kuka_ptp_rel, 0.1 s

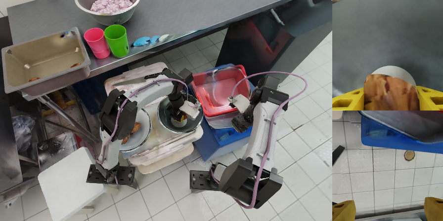R joints -22 73 70 -77 4 -58, 211 -330 182, 15 -13 -98, 56 -80 19, 60. L joints -40 118 98 -66 24 81, 269 -86 94, -22 -35 -91, -84 54 -1, 39. Camera -100 -28 840, 46 3 -88, 6 -100 0

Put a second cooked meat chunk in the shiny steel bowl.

R: GRIP(59.8)
L: PTP_REL {A1 -0.09, A2 0.24, A3 -0.85, A4 1.19, A5 0.16, A6 0.07}
L: GRIP(0.0)
